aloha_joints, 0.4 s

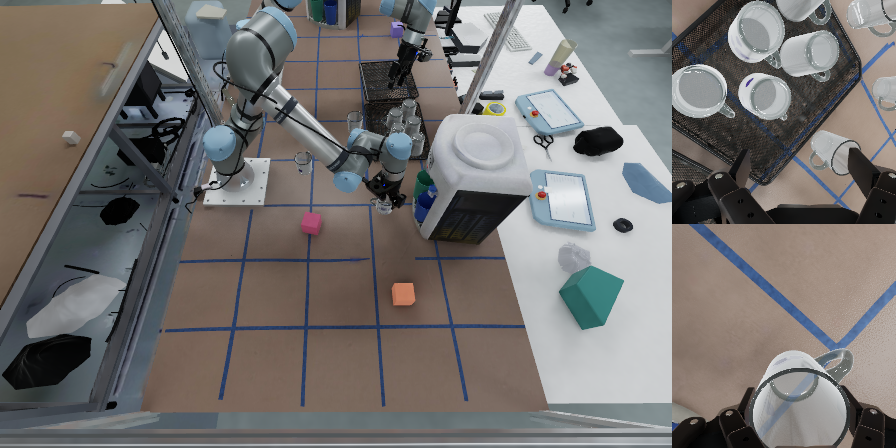R joints 65 -62 100 -129 -90 113, 609 -507 52, 0 0 -100, -67 74 0, 75. L joints -103 -134 -52 -94 70 29, 670 -11 187, -25 -30 -92, -60 -70 39, 87. Camera 432 -1123 1004, -2 48 -88, 100 0 -2
[-1.800, -2.336, -0.904, -1.648, 1.222, 0.508, 0.99, 1.138, -1.087, 1.748, -2.258, -1.573, 1.976, 0.86]

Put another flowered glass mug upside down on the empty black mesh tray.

[-1.732, -2.346, -0.873, -1.805, 1.080, 0.712, 1.00, 1.139, -1.103, 1.743, -2.235, -1.574, 1.978, 0.38]
